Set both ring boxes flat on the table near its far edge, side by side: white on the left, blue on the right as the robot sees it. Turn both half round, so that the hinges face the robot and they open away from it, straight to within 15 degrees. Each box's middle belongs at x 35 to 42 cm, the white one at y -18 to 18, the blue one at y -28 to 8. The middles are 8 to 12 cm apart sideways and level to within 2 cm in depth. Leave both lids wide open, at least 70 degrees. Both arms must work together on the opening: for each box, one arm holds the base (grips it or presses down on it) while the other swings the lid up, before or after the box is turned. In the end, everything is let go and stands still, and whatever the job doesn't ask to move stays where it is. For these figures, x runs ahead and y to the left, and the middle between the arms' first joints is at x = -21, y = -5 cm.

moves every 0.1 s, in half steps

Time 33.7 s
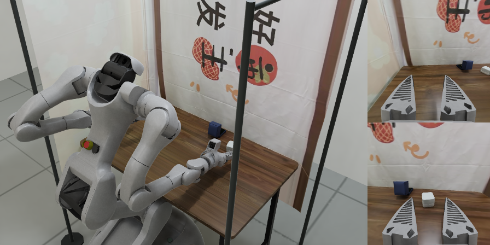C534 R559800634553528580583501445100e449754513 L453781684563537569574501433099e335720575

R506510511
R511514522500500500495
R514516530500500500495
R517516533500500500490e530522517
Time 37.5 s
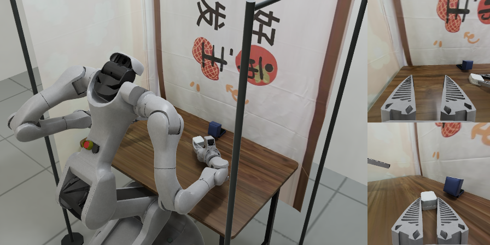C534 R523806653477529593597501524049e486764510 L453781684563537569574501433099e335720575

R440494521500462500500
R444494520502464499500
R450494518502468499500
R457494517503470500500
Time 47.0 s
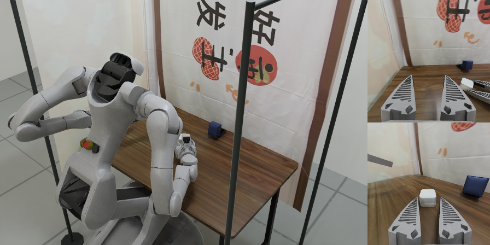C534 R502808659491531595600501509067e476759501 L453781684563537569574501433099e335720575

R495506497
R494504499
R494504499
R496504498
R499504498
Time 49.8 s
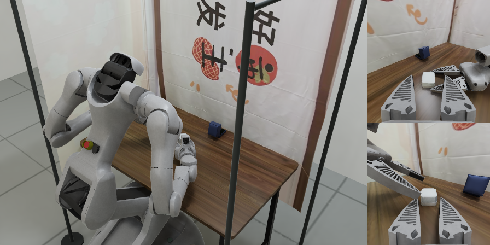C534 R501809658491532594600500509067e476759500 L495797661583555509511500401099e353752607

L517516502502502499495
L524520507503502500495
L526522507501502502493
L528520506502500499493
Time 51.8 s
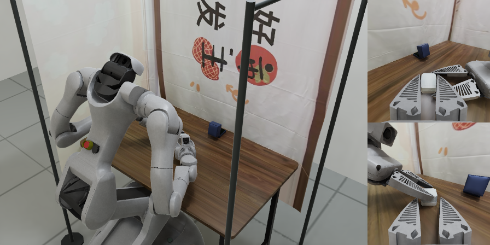C534 R501809658491532594600500509067e476759500 L502804662583555509510500401051e358755611

L500500500500500500495
L500500500500500500495
L500494500500500500507
L500490500
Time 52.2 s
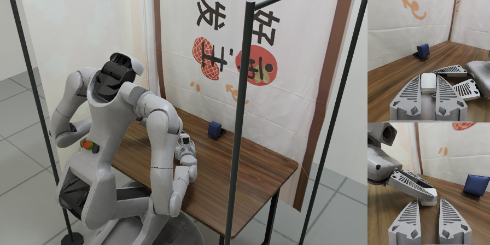C534 R501809658491532594600500509067e476759500 L502803662583555509510500401051e358755611

L500482500
L500476503
L499476506
L500480503
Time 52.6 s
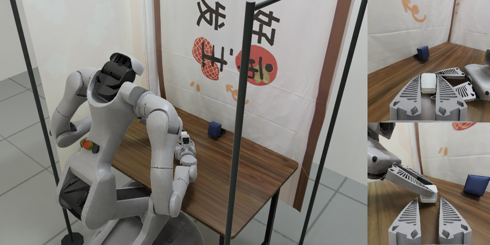C534 R501809658491532594600500509067e476759500 L502800662583555509510500401051e359755612

L500488503
L500494503
L500498503
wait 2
R498500501
R498500504500498500500
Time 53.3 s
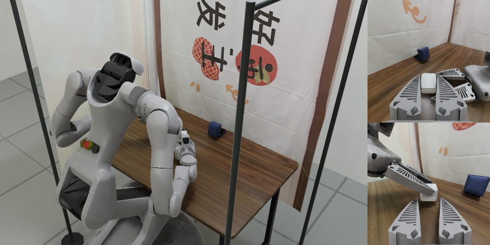C534 R501809658491532594600500509067e476759500 L502799662583555509510500401051e359755612

R498500504
R497500505
R495502504498498501495
R496504501498498501495
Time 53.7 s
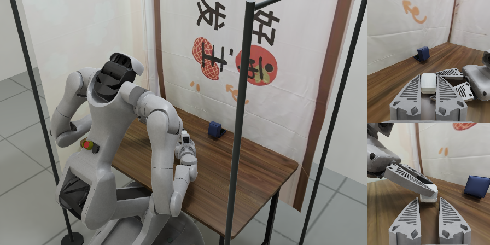C534 R501809659491531594600500510064e476759501 L502799662583555509510500401051e359755612

R497502500498498501490
R497502500498500501490
R499502498498500501490
R499502498500500500490
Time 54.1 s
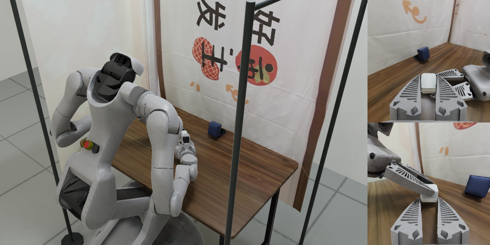C534 R501809659490532594599500510053e476760501 L502799662583555509510500401051e359755612

R499500498500500500495
R499500498500500500495
R499500498500500500495
R500500500500500500505
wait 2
L497498500
L497496500500500497500
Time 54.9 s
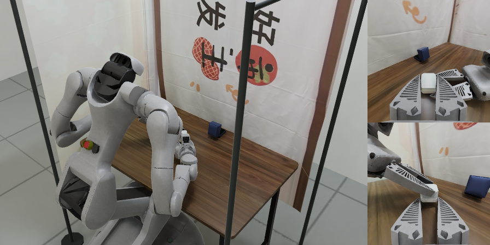C534 R501809659490532594599500510053e476759501 L502798662583555509510500401051e358755612

L494494499501500494500
L492494499501500494500
L486494499501500492500
L483494498502500490500
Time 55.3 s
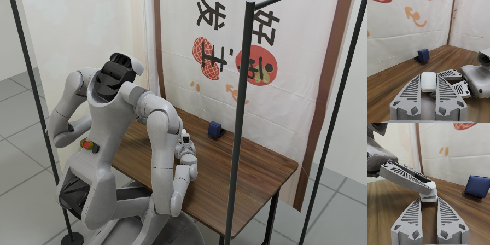C534 R500809659490532594599500510053e476759501 L500797662586551509510500400051e355753608

L480496498502498490500
L479498497500498490500
L476502496500500490500
L476504496501500489500
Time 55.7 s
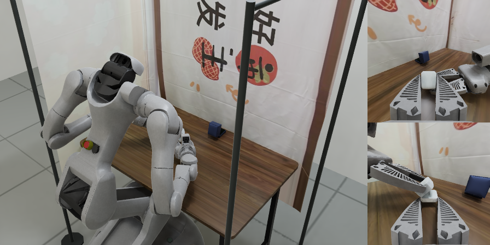C534 R500809659490532594599500510053e476759501 L496795661589544509510500400050e352750601

L477506498502500490500
L477508498501498492500
L482510497499498493500
L485510497499500493500
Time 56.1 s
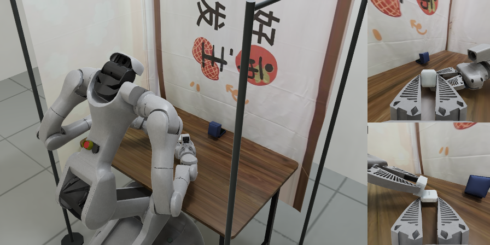C534 R500809659490532594599500510053e476759501 L493796661592538510510501401050e349748597

L489508499501500494507
L492508499
L494506499
L496506501
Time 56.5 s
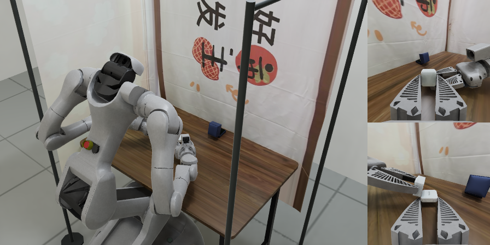C534 R500809659490532594599500510053e476759501 L492796661593536510510501401049e349748596

L497504500
L497504500
L497504500
L497504500
L497504500
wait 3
R500500500501500502525
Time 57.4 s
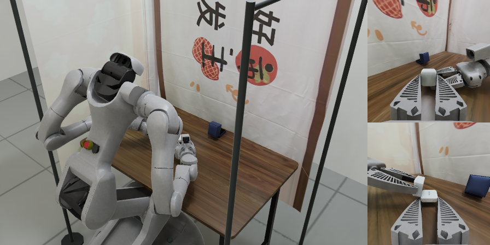C534 R500809659490532594599500510053e476759501 L491797661593536510510501401049e349747595

R500500500501500502525
R500500500500500500515
hold
hold
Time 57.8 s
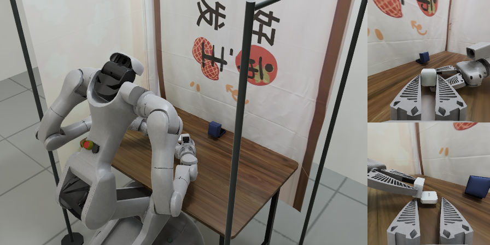C534 R500809659490531594599501510075e476759501 L491797661593536510510500401049e349747595

R502504499
R502504499
R502502490498500501525
R503498482497500500525
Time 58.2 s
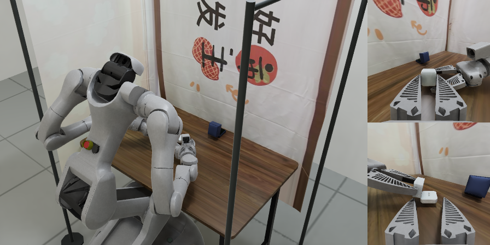C534 R501809659490532594599501510092e476759500 L491797661593536510510500401049e349747595

R513488466497504500514 L507498505500496500500
R520478455500506500500 L510496510500492500500
R538472448498514501500 L524492517500486497500
R552468447498520501500 L533492524500480497500
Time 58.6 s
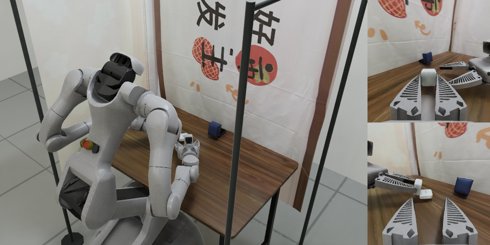C534 R507803651497532595600500503100e474755494 L493797664592536517518501402049e352749593

R565466441496526501500 L544492534499472496500
R574466436496532501500 L549490540499468496500
R581464428497534503500 L554490546501464494500
R584464420495536504500 L559492550501462494500
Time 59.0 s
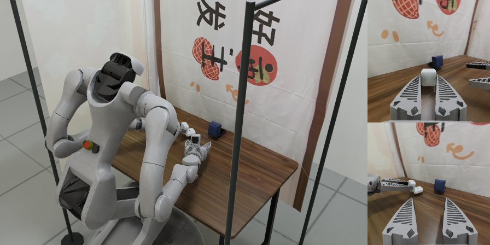C534 R524795638518534592598500481100e465747487 L503796673586534539541501409049e362755587

R586464413495536504500 L560500551499462496500
R585462409495536504500 L560502551502462496500
R577466408496536501500 L561504548502464496500
R570468409497534503500 L561504546501466494500
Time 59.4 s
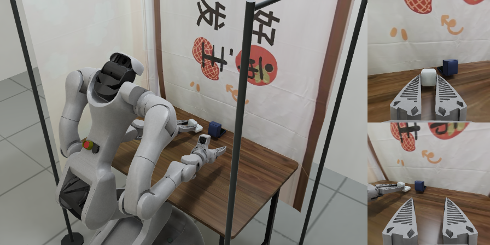C534 R542787620540536584591500458100e455738483 L513799683572533561564501423049e380761583

R562472415497528503500 L556502542501472494500
R553476425497524503500 L549502535502476496500e562522532
R535484445497518503500e463474505 L536498525502482496500e537518542
R522490461498512501500e471482506 L528496516503490497500
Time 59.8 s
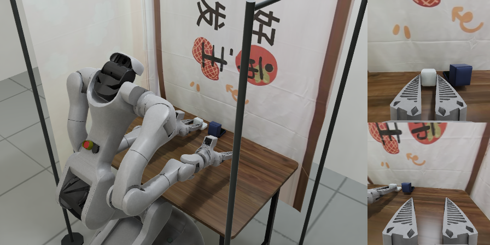C534 R551782608550538578584501445100e447732482 L520800689563532571575501434049e391764586

R512496480498506501500 L516500507
R504498492 L513502500
L507502499e489506530
L504500499e484506534
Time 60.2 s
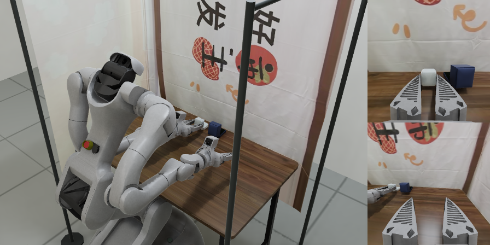C534 R552782606552538576582501443100e446731483 L521801690561531573577501436049e392765589

L504500499
L506500498
L506500495
L506500495
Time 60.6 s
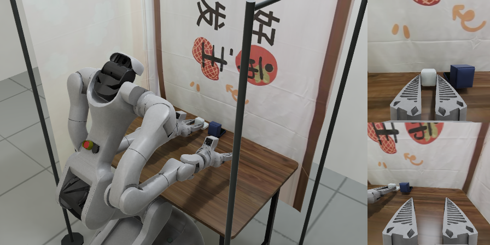C534 R552782606552538576582501443100e446731482 L522801690561530573576501435049e391766592

L503502497
hold
hold
hold
hold
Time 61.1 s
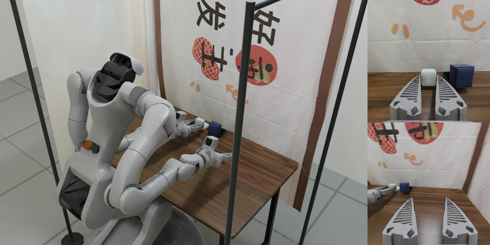C534 R552782606552538576582501443100e446731482 L522801690562531573576501435049e391766592

L500498500500500500517
L500498500500500500517
L500500500500500500511
hold
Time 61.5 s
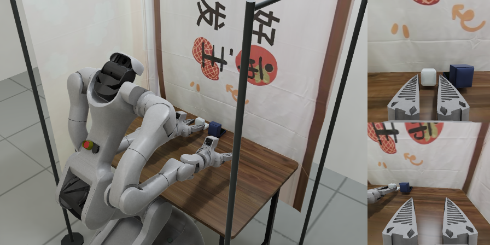C534 R552782606552538576582501443100e446731482 L522801690562530573576501435064e391766592

hold
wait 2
L495498497
L491498492
L482494481
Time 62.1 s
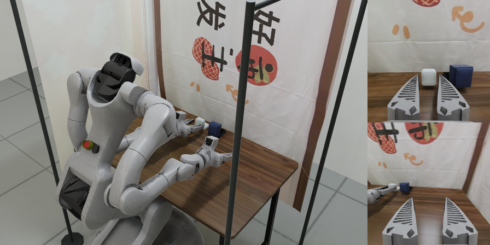C534 R552782606552538576582501443100e446731482 L521801690562530573576501435064e391766591

L476490474
L470480467e463490484
L467474463e461488481
L469464466498500501509
